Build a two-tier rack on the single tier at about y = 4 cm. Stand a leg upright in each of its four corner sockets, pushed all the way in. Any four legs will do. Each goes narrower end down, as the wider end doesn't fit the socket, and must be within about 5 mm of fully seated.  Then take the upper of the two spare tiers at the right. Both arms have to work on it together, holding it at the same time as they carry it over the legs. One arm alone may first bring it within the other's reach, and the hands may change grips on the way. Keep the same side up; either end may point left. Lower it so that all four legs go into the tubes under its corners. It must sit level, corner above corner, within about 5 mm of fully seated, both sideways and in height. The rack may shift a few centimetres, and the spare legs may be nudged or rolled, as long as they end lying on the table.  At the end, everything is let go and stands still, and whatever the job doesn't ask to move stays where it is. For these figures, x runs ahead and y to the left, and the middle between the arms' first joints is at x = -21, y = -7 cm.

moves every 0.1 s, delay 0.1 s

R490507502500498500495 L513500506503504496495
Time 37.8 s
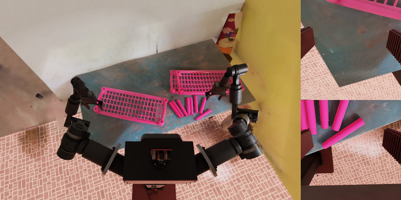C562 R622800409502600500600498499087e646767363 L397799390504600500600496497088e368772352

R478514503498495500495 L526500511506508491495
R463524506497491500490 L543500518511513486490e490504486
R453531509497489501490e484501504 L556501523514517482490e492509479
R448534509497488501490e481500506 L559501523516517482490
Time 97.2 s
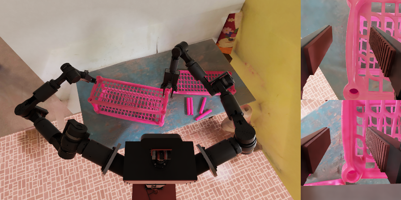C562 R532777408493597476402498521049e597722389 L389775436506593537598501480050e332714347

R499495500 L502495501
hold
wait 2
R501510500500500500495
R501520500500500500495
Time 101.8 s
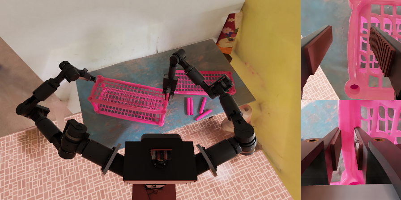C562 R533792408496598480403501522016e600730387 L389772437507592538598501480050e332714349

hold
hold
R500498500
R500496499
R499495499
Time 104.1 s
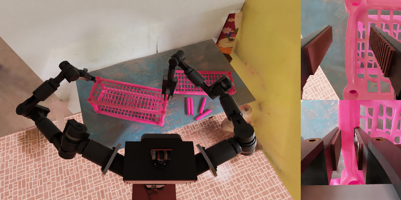C562 R532793409496599485402499521016e600731387 L389772437507592538598501480050e332714349

hold
hold
R501497500
R500493500
R500492500500500499500
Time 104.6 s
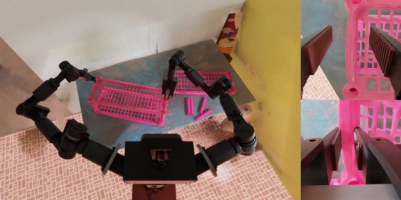C562 R532793408496599485402499521016e600731387 L389772437507592538598501480050e332714349

R499491500
R499495500
hold
hold
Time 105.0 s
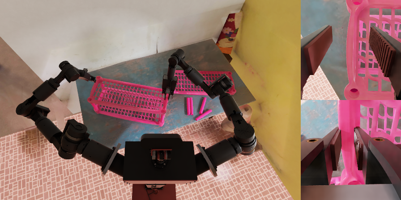C562 R532790408498599485402501521016e599729387 L389772437507592538598501480050e332714349

hold
R500499500501500499500
R500500500502501499500
R500500500503501500500
R501500500503500500500
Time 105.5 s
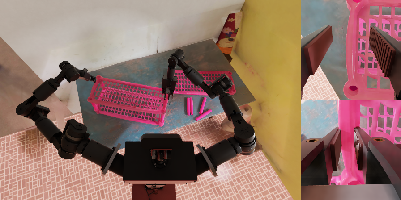C562 R532790408498599487402501521016e599729387 L389772437507592538598501480050e332714349

hold
hold
hold
hold
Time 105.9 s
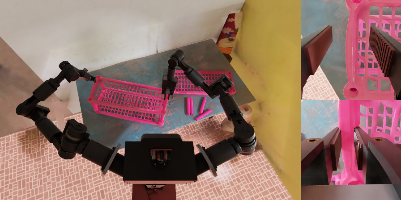C562 R532790408498599489402500521016e600730387 L389772437507592538598501480050e332714349

hold
hold
hold
R501501500
R502503500
R501502500
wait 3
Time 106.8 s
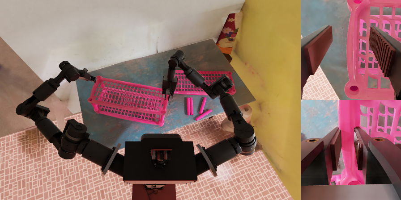C562 R532791408498599489402500521016e600730387 L389772437507592538598501480050e332714349

hold
R500502500
R500503500
R500502500
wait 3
R501502500
R501504500
R501503500
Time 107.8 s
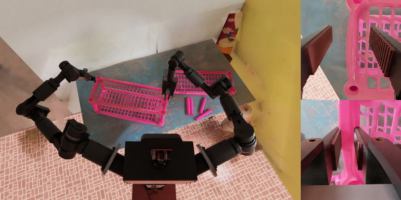C562 R532792408498599489402500521016e601731387 L389772437507592538598501480050e332714349

hold
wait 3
R500504500
R500508500500500501500
R501506500
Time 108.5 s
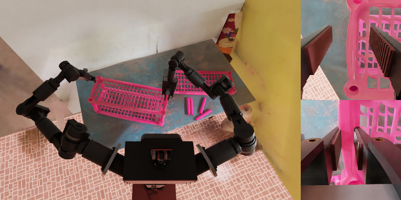C562 R532794408497599489402499521016e601732387 L389772437507592538598501480050e332714349

hold
hold
hold
R500500500500500500534
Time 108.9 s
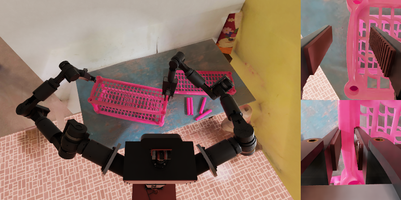C562 R532794408496599489402499521016e602732387 L389772437507592538598501480050e332714349

R500500500500500501534
R500500500500500500527
R500500500500500500509
hold
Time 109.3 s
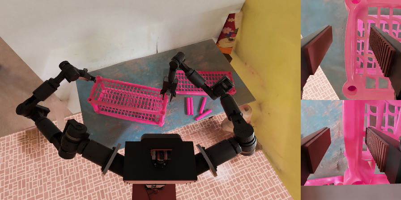C562 R533794408496599489402499521048e603733387 L389772437507592538598501480050e332714349

hold
hold
R500489500
R500478500
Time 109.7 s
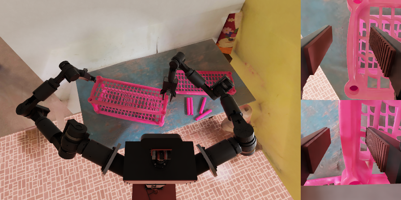C562 R533794408496599489402499521048e602732387 L389772437507592538598501480050e332714349

R499467500
R499460500
R500464501
R500470501
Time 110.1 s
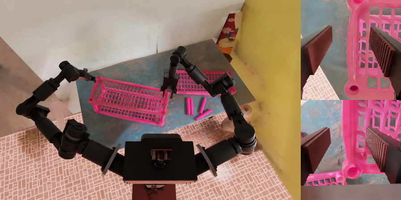C562 R532781408496599489402499521048e600726388 L389772437507592538598501480050e332714349

R499484500
R499495500
hold
hold
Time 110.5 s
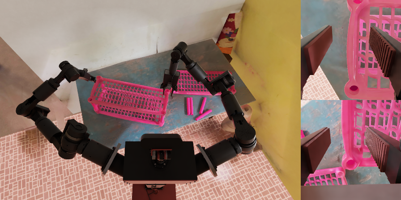C562 R532774409496599490402498521048e599722389 L389772437507592538598501480050e332714349

hold
hold
hold
hold
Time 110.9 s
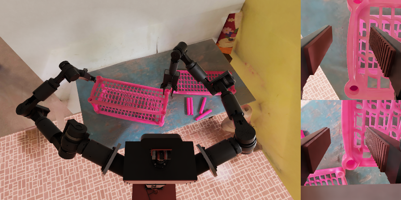C562 R532774409496599490402498521048e599722389 L389772437507592538598501480050e332714349

hold
hold
hold
hold
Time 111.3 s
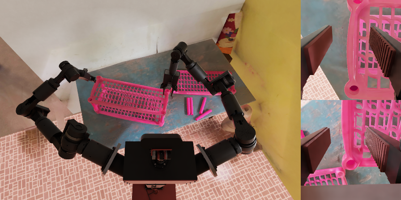C562 R532774409496599490402498521048e599722389 L389772437507592538598501480050e332714349

hold
hold
hold
hold
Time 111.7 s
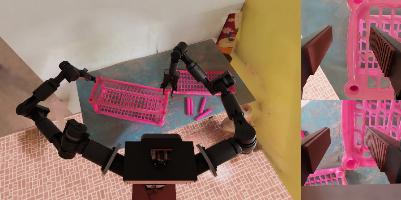C562 R532774409496599489402498521048e599722389 L389772437507592538598501480050e332714349

done
